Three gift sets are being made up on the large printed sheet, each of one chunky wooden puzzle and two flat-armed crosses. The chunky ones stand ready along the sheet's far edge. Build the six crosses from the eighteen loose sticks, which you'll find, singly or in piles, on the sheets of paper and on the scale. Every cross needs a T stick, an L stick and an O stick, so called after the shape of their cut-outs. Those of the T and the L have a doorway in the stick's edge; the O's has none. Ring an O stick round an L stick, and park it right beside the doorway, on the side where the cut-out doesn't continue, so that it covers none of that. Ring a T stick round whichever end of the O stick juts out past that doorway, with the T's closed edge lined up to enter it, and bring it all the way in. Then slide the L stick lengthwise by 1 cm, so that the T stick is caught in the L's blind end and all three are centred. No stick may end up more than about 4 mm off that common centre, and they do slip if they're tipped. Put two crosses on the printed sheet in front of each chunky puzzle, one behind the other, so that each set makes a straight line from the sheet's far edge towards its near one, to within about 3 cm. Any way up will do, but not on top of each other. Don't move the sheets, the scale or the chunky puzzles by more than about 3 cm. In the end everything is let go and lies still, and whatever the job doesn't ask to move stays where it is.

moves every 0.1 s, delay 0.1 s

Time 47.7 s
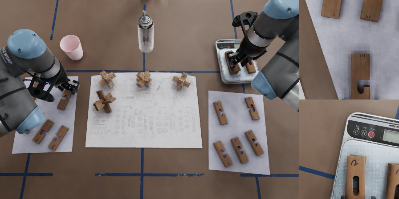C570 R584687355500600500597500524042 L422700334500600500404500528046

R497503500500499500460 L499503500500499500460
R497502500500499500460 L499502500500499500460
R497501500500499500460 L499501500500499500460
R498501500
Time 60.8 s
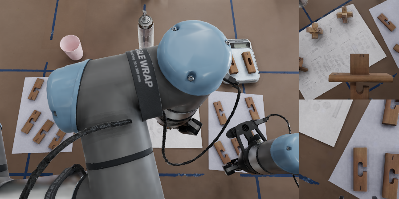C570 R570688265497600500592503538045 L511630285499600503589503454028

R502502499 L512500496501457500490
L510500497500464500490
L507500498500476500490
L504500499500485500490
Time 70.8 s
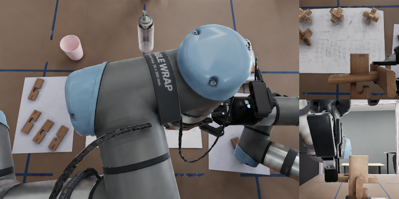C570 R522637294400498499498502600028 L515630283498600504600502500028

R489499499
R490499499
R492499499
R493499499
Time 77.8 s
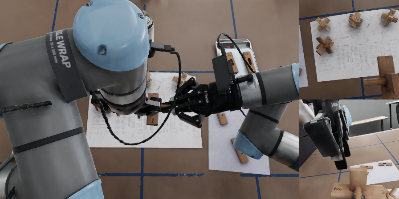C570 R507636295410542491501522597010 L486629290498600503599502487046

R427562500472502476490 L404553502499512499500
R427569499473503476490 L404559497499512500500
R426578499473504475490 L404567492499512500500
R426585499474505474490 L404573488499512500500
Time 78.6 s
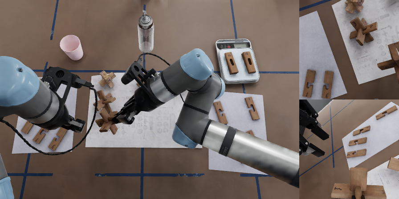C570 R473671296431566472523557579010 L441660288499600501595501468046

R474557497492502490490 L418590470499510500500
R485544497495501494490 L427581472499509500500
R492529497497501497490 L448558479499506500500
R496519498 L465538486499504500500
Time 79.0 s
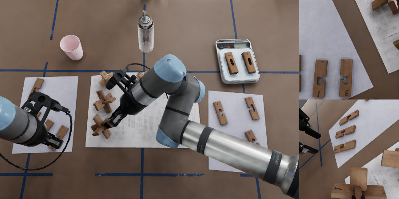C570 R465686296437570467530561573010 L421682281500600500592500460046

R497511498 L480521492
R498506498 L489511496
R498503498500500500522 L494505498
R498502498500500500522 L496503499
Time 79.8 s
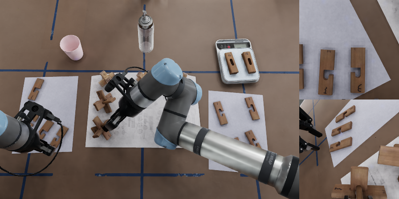C570 R464690296437571467531562572032 L414689278500600500590500457046

hold
R503497502
R505494503
R511485506
R517478509
R529467515500501498500
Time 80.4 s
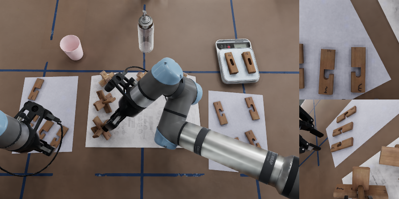C570 R465688296437570467531562572032 L414689278500600499591500457046

R537458519500502497500
R555457527499505492510
R569459533499508487510
R587465540498512482510
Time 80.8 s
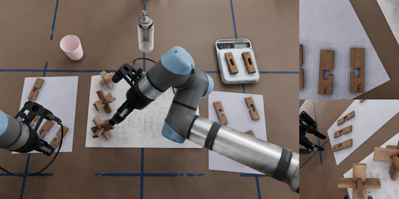C570 R473680300439572468534561571032 L414689278500600500591500457046

R600470545498515478510
R609475549499517476500
R614480551499519475500
R614485550500520475500
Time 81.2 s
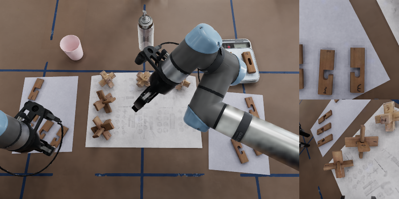C570 R495672310448581473552555566042 L414689278500600500591500457046

R612489550500520475500
R613494550501521476500
R615498551502521476500
R614502550503522477500
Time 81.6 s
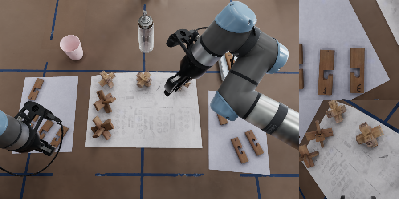C570 R522670322463591481572542555042 L415689278500600500590500457046

R612506549504522477500
R613510550505522477500
R615514550506523477500
R612518549507522479500
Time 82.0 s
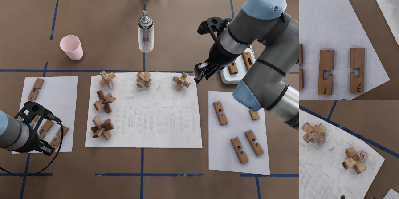C570 R548671334478597489587525542042 L415689278500600500590500457046

R609520548507522480500
R592519540507518483500
R577518533506516486500
R553512523504511490500
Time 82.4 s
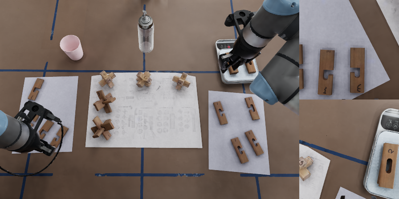C570 R573676346493600497596507527042 L415689278500600500591500457046

R534508514502507494500
R520504508501504497500
R512502504
R507501502
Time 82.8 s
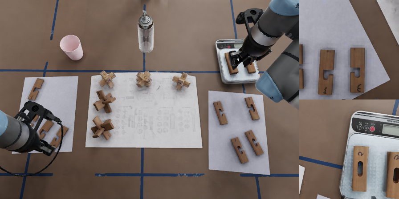C570 R582678350499600500598501520042 L414689278500600500591500457046

R505500502
R504500501
R502500501
hold
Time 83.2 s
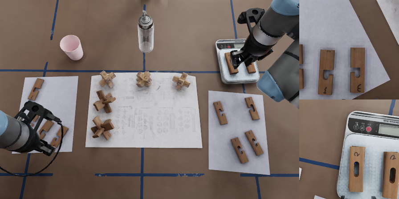C570 R584678350500600500598500519042 L414689278500600500591500457046

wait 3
R498504502 L501504502
R497508504500501500500 L501508503
R495519509500503500500 L503520505
R493529513500504500500 L505530508501501500500
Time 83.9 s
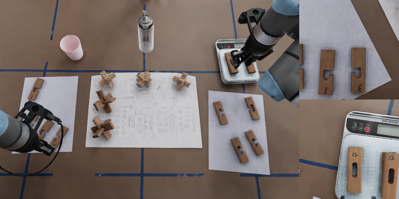C570 R584679351500600500598500519042 L414690279500600499591500458046

R493534512500504500500 L505534507
R493534510500503500500 L505534506
R495527506 L504527503
R496520503 L503520502
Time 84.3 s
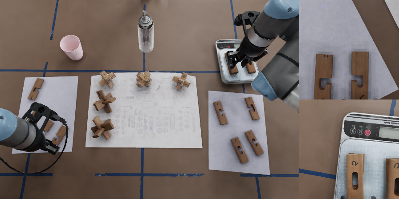C570 R583686354500600500599500515042 L415697280499600500590501457046

R497513501 L503512501
R497508500 L502507500
R497504500500500500460 L502504500500501499460
R497502499500500500460 L502502500500501499460
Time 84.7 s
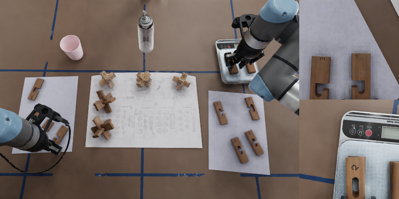C570 R583690355500600500599500515042 L415701281499600500590501457046

R497501499500500500460 L502501500500501499460
R498501499
R498500499500500500471 L501500499500500500462
R499500499500500500471 L501500499500500500472
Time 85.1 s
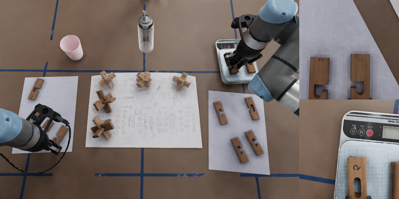C570 R583690355500600500599500514029 L415701281500600500590500456028

R499500499500500500472 L501500499500500500472
L501500500500500500472
hold
R500496499 L501495500
R500491499 L501491500
R496473493499500504490 L507473500500502500490
R492455487499500507490 L514456502500505500490
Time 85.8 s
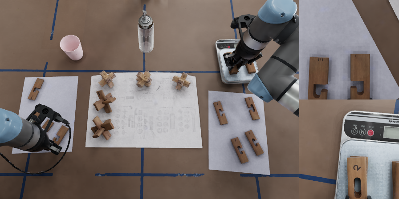C570 R582690354500600500599500515029 L416701280500600500590500456028

R483432472497500516490 L530435505500511500490
R474416458496500523490 L546420507500516500490
R463404441495500532490 L564408509500522500490
R456397430494500538490 L576400510500527500490
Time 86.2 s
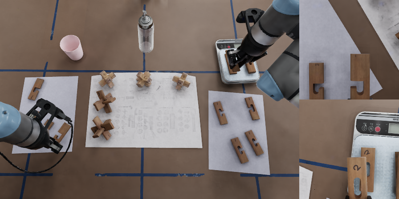C570 R578676349489599498598512514029 L422688281500600500586500449028

R452400423494500542490 L581402511500529500490
R451404420493500543490 L583405511500530500490
R450413417493499544490 L585411511500531500490
R450419414493499545490 L587416512500532500490
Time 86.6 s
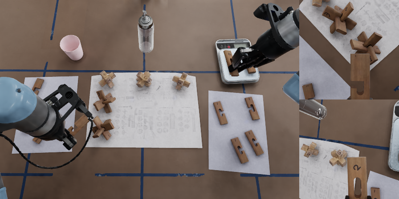C570 R565653332456590494589544513029 L442665284500600500572500430028

R452431414493499544490 L587424512500532500490
R453441414492498544490 L586431512500531500490
R452452412492498545490 L587440512500531500490
R450460411491498546490 L589446512500532500490
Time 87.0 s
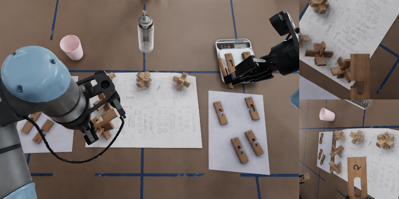C570 R553636313428568490568573510028 L463647286500600500551500414028

R450470419492499542490 L588455512500531500490
R452479428493499537490 L587461511501531500490
R456489447494499526490 L586470510501531500490
R458497464496500517490 L585476510501530500490
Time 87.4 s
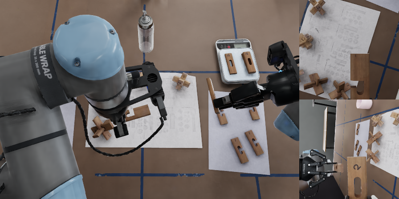C570 R540629294409539486539592506028 L484635289500600499527499404028

R468502478498500510490 L571483509500525500490
R476503488499500505490 L558488507500520500490
R485503494 L538493505500514500490
R492502497 L523495503500508500490
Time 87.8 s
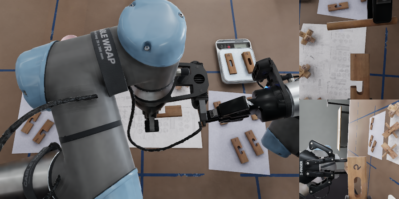C570 R531628287405528485528596504028 L502631291500600500505500400028

R496501499 L512497502500504500490
L506498501
L503499501
L502499501
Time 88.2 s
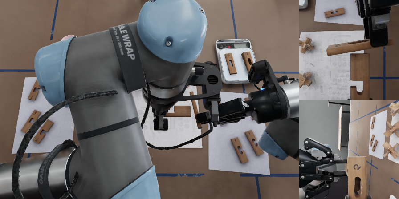C570 R530629286405528485528596504028 L506630292500600500500500400028

hold
hold
hold
hold
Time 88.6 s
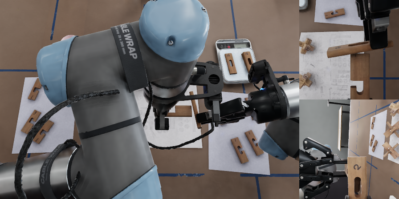C570 R530629286405528485528596504028 L507630292500600500500500400028

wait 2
R500499500499501501490
R499499500498501501490
R497499500497501502490
R497499500497501502490
R496500499497501502490
R496501498
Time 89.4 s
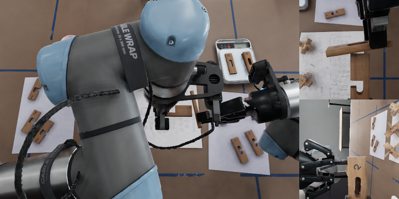C570 R530628287405526486526596502028 L507630292500600500500500400028

R497502498
R497503497
R498503497
R498503497499501501490
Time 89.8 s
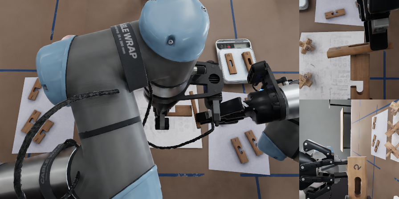C570 R529629286404525486525597500028 L507630292500600500500500400028

R498503497499501502490
R498503498499503504490
R497503498499504506490
R497503498499505508490
